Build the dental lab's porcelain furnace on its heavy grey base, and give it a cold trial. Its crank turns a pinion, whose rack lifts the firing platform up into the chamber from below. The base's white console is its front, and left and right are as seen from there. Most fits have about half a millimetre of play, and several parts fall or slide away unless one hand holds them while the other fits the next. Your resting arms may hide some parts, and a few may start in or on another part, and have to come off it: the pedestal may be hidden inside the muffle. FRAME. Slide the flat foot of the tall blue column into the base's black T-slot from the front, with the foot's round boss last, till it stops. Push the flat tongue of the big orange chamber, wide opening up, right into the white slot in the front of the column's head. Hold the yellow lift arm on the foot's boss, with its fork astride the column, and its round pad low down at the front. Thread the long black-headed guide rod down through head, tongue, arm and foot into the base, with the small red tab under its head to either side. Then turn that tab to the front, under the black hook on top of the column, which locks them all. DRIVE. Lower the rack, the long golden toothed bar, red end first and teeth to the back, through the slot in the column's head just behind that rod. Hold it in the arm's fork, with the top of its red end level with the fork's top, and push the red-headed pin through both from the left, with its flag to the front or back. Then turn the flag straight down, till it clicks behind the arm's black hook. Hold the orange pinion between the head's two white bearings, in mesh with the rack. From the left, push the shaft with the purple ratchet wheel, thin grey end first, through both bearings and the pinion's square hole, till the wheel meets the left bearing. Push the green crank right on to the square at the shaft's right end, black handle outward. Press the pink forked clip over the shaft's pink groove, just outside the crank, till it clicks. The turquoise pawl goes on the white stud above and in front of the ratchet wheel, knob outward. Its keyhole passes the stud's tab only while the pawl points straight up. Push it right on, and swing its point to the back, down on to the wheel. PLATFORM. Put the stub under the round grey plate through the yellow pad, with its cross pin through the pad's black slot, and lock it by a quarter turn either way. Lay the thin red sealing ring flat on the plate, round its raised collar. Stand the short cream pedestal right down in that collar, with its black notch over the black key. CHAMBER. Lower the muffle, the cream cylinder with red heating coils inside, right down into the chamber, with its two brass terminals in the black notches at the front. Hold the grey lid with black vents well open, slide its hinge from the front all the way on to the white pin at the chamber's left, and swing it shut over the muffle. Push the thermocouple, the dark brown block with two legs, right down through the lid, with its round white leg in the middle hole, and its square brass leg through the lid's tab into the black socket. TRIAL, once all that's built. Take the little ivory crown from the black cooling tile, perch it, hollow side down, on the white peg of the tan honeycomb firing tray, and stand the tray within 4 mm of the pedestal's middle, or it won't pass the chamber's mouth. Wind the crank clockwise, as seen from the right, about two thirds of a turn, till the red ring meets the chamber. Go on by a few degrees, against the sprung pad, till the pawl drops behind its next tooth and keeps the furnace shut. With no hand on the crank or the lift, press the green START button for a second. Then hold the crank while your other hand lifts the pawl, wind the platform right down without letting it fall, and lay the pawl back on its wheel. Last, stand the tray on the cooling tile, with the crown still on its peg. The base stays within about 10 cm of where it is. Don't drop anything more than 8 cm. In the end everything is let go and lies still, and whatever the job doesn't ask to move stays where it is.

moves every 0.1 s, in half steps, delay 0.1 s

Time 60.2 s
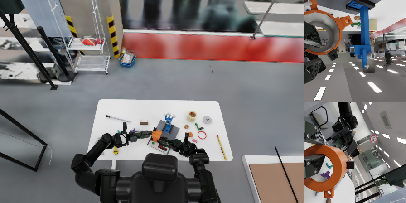C556 R517805369404500529526547584019e589792267 L509799380598499521500400497027e404768305

L517496505
L517496505
L515496505
L509496504
L505496503
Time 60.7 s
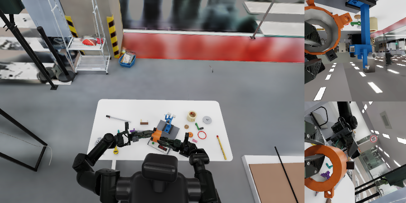C556 R517805369404500529526547584019e589792267 L512798380598499521499400497027e406769306

L503498504
L501498504
L500498502
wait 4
L500498502502500498473
L500498502502500498473
L500502500500500500481
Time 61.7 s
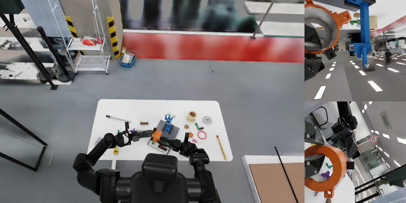C556 R517805369404500529526547584019e589792267 L513798381598498521498400497012e406769306

L500500500500500500495
L500500500500500500495
L500500500500500500495
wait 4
R500500500500500500516
R500500500500500500516
R500500500500500500514
R500500500500500500506e510498500
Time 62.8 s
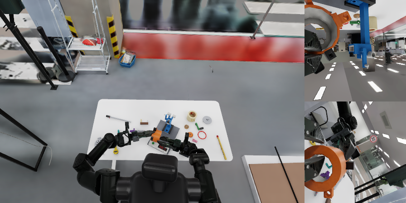C556 R517805370404500529526547584031e590792267 L513798381598498521499400497006e407769306

Re510498500
hold
hold
hold
R510502498 L491500504
R519500494 L479500506
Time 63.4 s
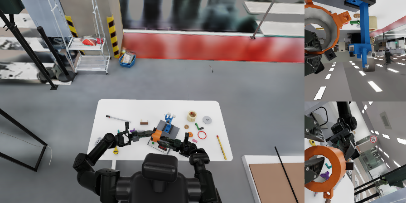C556 R517804369404500529526547585034e591791267 L512798381598498521498400497006e406769306

R544500487 L475500507505506507495
R566500481 L477498507511510514495
R551502488 L484492509508506511495
R549496499496508493500 L502494500509508513495
R560488504495512487500e538480478 L516500491512512520495
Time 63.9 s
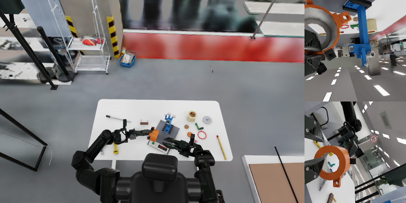C556 R527804367405501530527547584034e596789264 L508798382599505516506401492006e405765309

R564488506497512484500e539478482 L520494490514512518495
R564490506493508483500 L519494492513510516495
R569490507488508480500 L520500490514512520495
R563488508492508481500 L519498492514510518495
R559484509495510483500 L518494497514510518495
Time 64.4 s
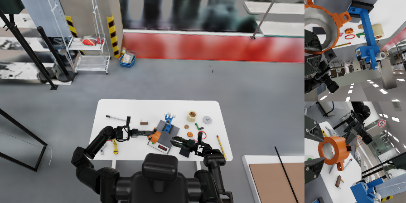C556 R543802369409517538541548578034e605784261 L512799379598520508521405479006e405763313

R565484510492512481500 L519498494516510519495
R563482510494510481500 L517494495516508517495
R564482506492510481500 L515494495516508517495
R568482503492512481500 L515498495516510519495
R564480504495510483500 L516496497514508518495
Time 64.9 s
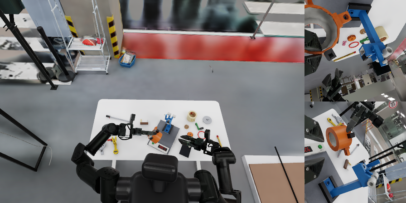C556 R557799371416532544554546570034e612780261 L516800378594534505534412467006e406760316

R535488501496506491500 L515494495516510521495
R510496500e498502502 L515494493522512526495
L517490493524512528495
L516490491522512528495
L516490487522512528495
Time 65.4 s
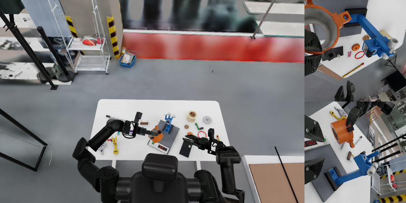C556 R565797371421540547561544566034e614778262 L519800377583556505550430449006e408756322

L514488487522512528495
L512490487524512528495
L512492489523512526495
L519494482523512526495
L522498479525512526495
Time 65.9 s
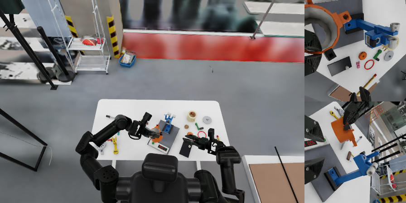C556 R565797371421540547561544566034e614778262 L521800374566575511560457432006e413752329

L530500468525514526495
L530506464523514526495
L533508459523516526495
L530508464523516524495
L522502475515512513495
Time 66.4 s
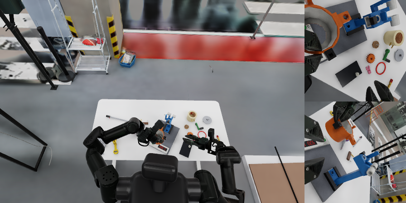C556 R565797371421540547561544566034e614778262 L527801367548585522558488420006e422750336

L516500501507506507495
L514500522505502505495
L517500523505502503495
L512500518
L509500515503500504495
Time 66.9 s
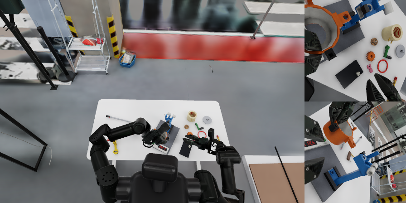C556 R565797371421540547561544566034e614778262 L532802367545586525554496416006e428749340

L509500515
L511498514505502503495
L509500515
L508500511
L504500507
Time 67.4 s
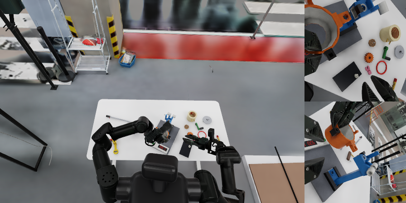C556 R565797371421540547561544566034e614778262 L534802370543586526554498416006e432748342

L501498504
hold
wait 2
L500500508
L503500514502500502495
L502500512
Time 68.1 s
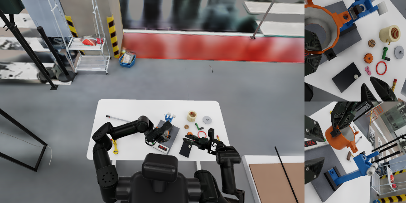C556 R565797371421540547561544566034e614778262 L535802371543586526554499416006e433748343

L504498511
L505500513
L505498513
L504498509
L504498509
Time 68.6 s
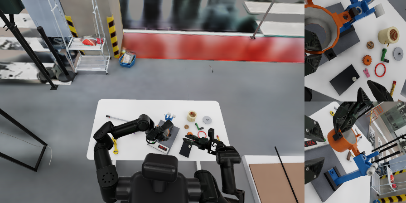C556 R565797371421540547561544566034e614778262 L536802374543586527554500416006e435747343

L504498511
L505498513
L507496517
L505496513
L505496513
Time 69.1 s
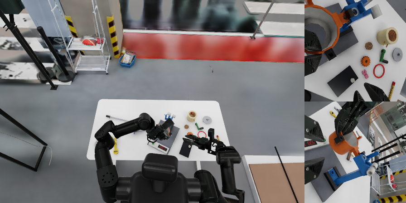C556 R565797371421540547561544566034e614778262 L537802376543587527554500416006e436746344

L505498515
L505498513
L505496513e505484507
L507496515e506482509
L503498514
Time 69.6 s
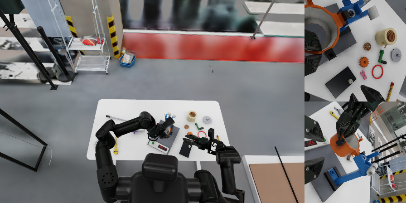C556 R565797371421540547561544566034e614778262 L538802379543587526553499415006e438745345

L502498510
L504498509
L504498509
L504498509
L502498508
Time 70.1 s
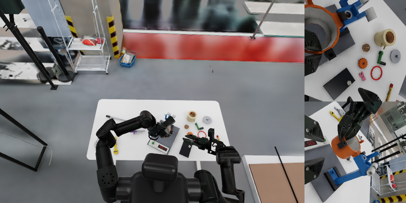C556 R565797371421540547561544566034e614778262 L539802380543586527554499416006e438744346

L501498506
L501498506
L501498506
L499498506
L499498506
L499498506
L499498506
L501498504502500500514
L500498502502500502512
L498498502500500502510
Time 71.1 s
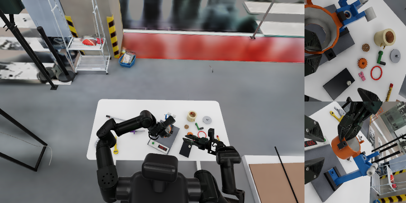C556 R565797371421540547561544566034e614778262 L539802381542587527553500415010e439743346

hold
hold
L501504496
L501504496
hold
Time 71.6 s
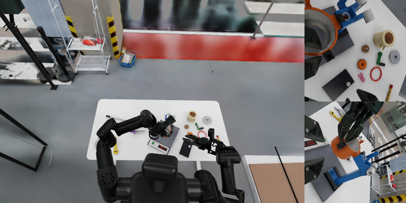C556 R565797371421540547561544566034e614778262 L539802381542587527553500415016e439743346

hold
hold
R500500500500500500506 L495490497500500500517
R500500500500500500506 L491482494500500500517
R500500500500500500505 L476458494502500502513
L466440492504502501505
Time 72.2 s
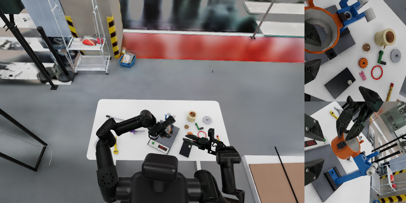C556 R565797371421540547561544566039e614778262 L538800379542587526553500415030e438742346

L473446497
R496496503502498500500 L457470509505504507500
R491494506 L438484516507508515500
R489496508 L429486522509508515500e465452497
R476492515501496494500 L434500527507506513500e464456495
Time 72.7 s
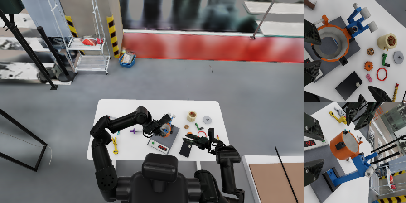C556 R565796372421539547561543567040e614778263 L528792379538589527549505413033e433735346

R465484521502494491500 L432512536505504513500
R460476524504494491500 L433518534503504514500
R476486515503496493500 L460510522504500507500
R469484518502498491500 L466514525501500504500e481472496
R456482527504500487500 L455526531497502507500e478468494
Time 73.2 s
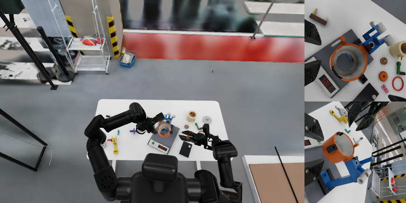C556 R558793376423544545562538569040e615779272 L513795385530591527544512411033e426730345

R443470534508496488500 L437528543500502510500
R465480521505496493500 L464516525
R467478521504502497500 L466520525499502504500
R461478528504508497500 L458532533497504507500e487474496
R445466533506506499500e466512556 L445538539498502509500e485470495
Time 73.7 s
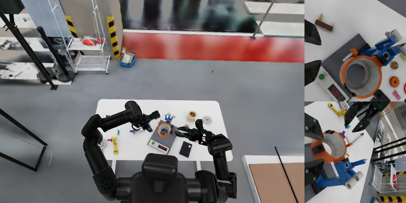C556 R550789382427549547565531569040e612781283 L504800392527593525541512410033e423726344

R463476521e490498534 L461520528499502506500
R467478519502502502500 L463518528501504504500
R461476528502506502500 L456524535499506506500
R443464532503506505500 L441532540500506508500
R461474520 L467518527
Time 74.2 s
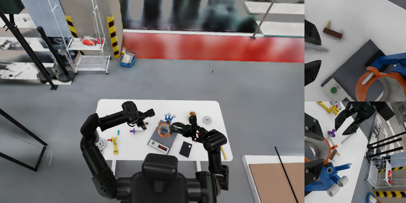C556 R539782390430548553569529566040e603783295 L491809400522595521536512407033e420722343

R458474516502500502500e489492537 L462518526501504506500
R453476521e503478548 L454522534500510508500
R445470523500500498500 L439528541500512510500
R469482516 L462516526501506506500
R462480514499498496500e496480542 L460514524504508507500
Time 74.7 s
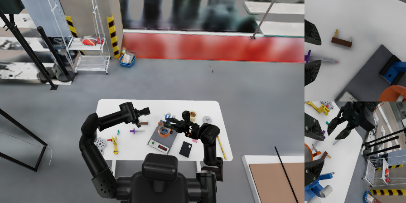C556 R528775395431548554571528565040e597781307 L481815407518597519528513405033e419720342

R455480521498502492500e494470554 L451518532502514510500
R443470523500500492500 L436526535503514514500
R464482515 L460516524502508508500
R458480512501498494500e495472538 L461514520500510508500
R453480521500502488500e498458549 L449518530503516514500
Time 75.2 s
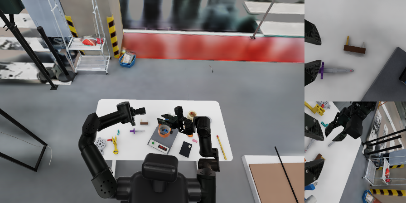C556 R518770399434552555573524564040e593776318 L470819413513598518517515403033e419720342

R443472523502502487500 L433524534503516516500
R464482515501502494500 L461516518502510508500
R459482510502500491500e503458536 L459514520502510510500
R454478517503504483500e504440550 L450518526501514514500
R447472519504504479500 L435524531501514516500e505520503
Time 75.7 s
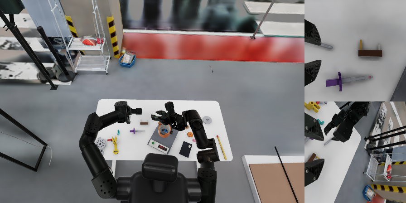C556 R507765404441557557576516562040e592767329 L458824420505598518503518402033e420720343

R466482513504502487500 L461516518500510510500e500518500
R484492501e517472513 L462518516500510510500
Re535476501 L450518526501514514500
R507504503 L438522527501514516500
R502504502 L460518516500508510500
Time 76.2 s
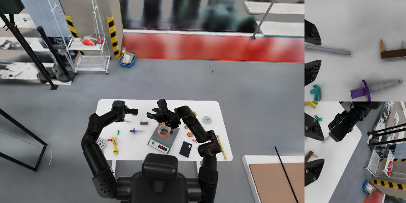C556 R502762406446560559578509562040e592757336 L445828426495598519489518402033e422724343

L470514514500508508500
Re520486500 L471512516502510508500
Re522484500 L468512512502508508500
L474510511501506506500
L482508510501504506500
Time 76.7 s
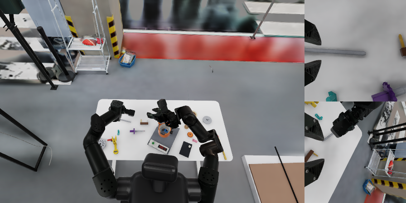C556 R502762406447560560579509561040e595755336 L436832430489597520481517403033e424726344

L485506507499504504500
L489506506499504504500
L485504507501504504500
Re514490499 L489506504501504504500
Re514490499 L487506507501504504500
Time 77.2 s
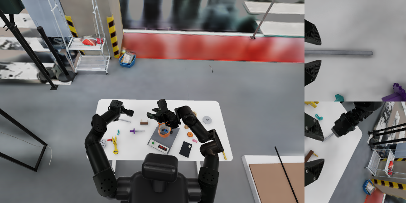C556 R501762406446560559578509561040e595755336 L432833432486597520477516404033e425728345

L493504505
hold
hold
hold
hold
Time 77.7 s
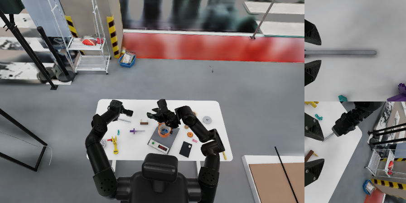C556 R502762406447560559578509561040e596754336 L431834432485597520476516404033e426729345

hold
hold
L499518504
L497536507
L497544505
L497536505
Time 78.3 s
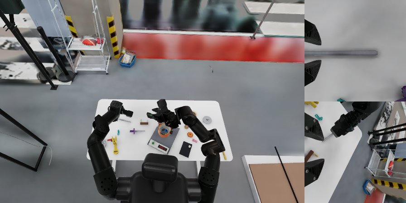C556 R502762406447560559578509561040e596754336 L431837433485597521475517405033e428731345

L497528505
L497522505
L498518502
L500516502
L501514504
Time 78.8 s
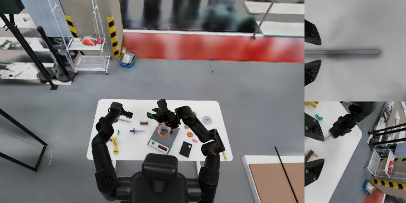C556 R502762406447560559578509561040e597754336 L429844434485597520475516405033e433739346

L501514504
L500514502
L500510500
L502504500
hold
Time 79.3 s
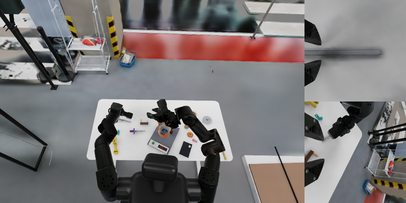C556 R502762406447560559578509561040e597754336 L429847435485597521475516405033e437742346

hold
hold
hold
L502500500500500498467
L502500500500500500467
L502502500500500500475
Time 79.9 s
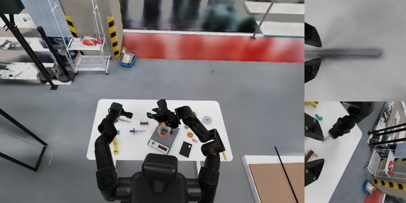C556 R502762406447560559578509561040e597754336 L429847435485597521475517404018e437742346

L502502500500500500489
L502502498500500500489
L500502498500500500489
hold
hold
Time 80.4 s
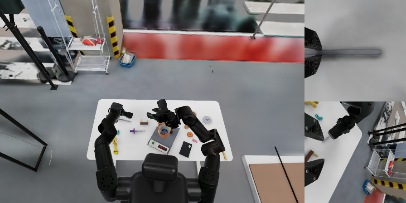C556 R502762406447560559578509561040e597754336 L429847435485597521476517404012e437742346

hold
hold
L500490500
L500480500
L504454501503504504490
L505430507505508507490
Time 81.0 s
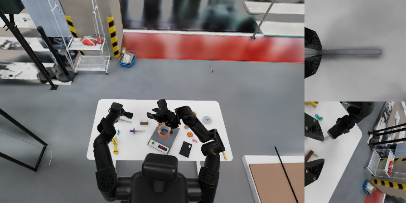C556 R502762406447560559578509561040e597754336 L430846434486597520475516404012e435741346

L519436513511518512490
L527456515516524517490
L536472509518528519490
L537474511518528519490
L537470513520526517490
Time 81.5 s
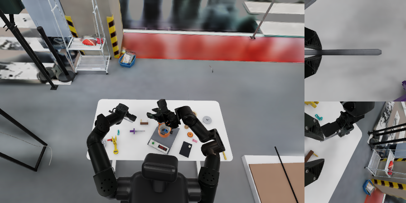C556 R502762406447560559578509561040e597754336 L436835436478591534455522413012e428728346

L540468515522524516490
L545466513522524516490
L547464513522526516490e498492500
L549462511523526516490e500496500
L548466505523522516490
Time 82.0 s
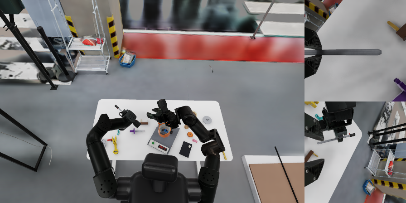C556 R502762406447560559578509561040e597754336 L447828439475579556433528431012e428724346

L549466501523522516490
L553464500525524515490
L551464492527522515490
L552468486527520515490
L555470479527522515490
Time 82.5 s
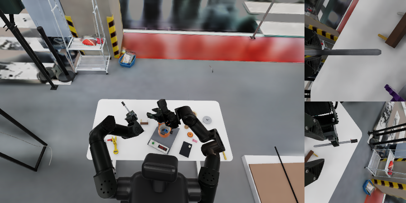C556 R502762406447560559578509561040e597754336 L460820438478560577418531452012e432724348

L554472473527522515490
L549474468527520513490
L549472468527520513490e531528504
L544474465525522513490e529528502
L538476466525522513490
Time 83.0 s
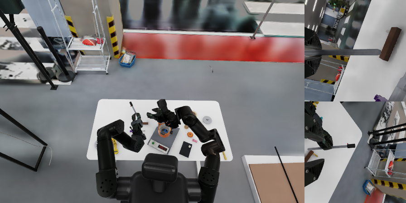C556 R502762406447560559578509561040e597754336 L473812430488536592407529477012e442729350

L540472466525522515490
L544472465525524515490
L538470466527524513490e490538492
L540464466527524513490e499528494
L540464468525524513490
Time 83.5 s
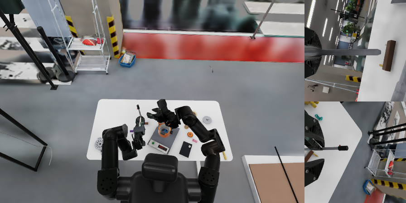C556 R502762406447560559578509561040e597754336 L485805420505515599402520502012e447736350

L536468475520520510490
L529472480516516507490e473504495
L516480491509508504490e458504494
L517470482511512504490
L536456466520524508490
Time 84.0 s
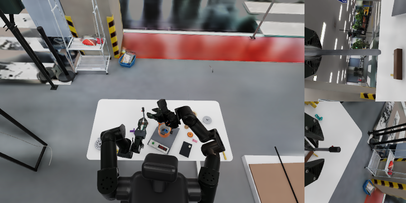C556 R502762406447560559578509561040e597754336 L492800413519502598402510519012e444738349

L521468482513514506490e471494496
L502486502e477498496
L497492507
L501494504
L501494504
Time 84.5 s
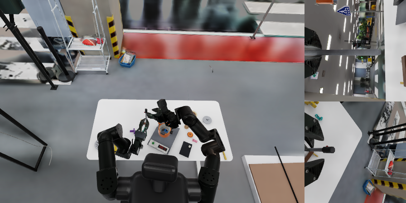C556 R502762406447560559578509561040e597754336 L495796410527496596404505527012e440738348

L503494504
L500494502
L500496502
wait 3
R490512510
R482524522
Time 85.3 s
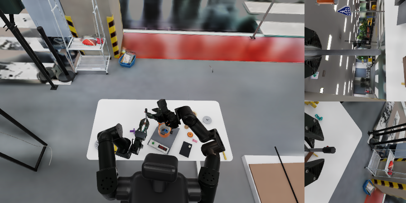C556 R501762407447560560578509562040e596754336 L496795410527496596404506528012e440737348

R476530523
R479526518
R482520514
R486516513
R490514510
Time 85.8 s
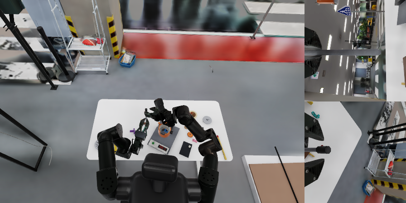C556 R497767412446560560578509562040e592755337 L496795410527496596404506528012e440737348

R491512508
R491512508
R489512508
R490512510
R493508505
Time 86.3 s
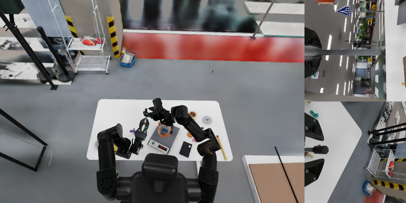C556 R495770414446560559578509562040e591755337 L496795410527496596404506528012e440737348

R498502502
R498500500
hold
hold
R500502502500500500460
R500502502500500500460
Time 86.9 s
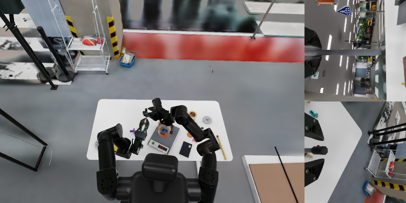C556 R494771414446560559578509562040e590756337 L496795410527496596404506528012e440737348

R500502500500500500470
R500500500500500500483
R500500500500500500483
R500500500500500500483
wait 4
L500500500500500500516
L500500500500500500516
L500500500500500500513e480506494
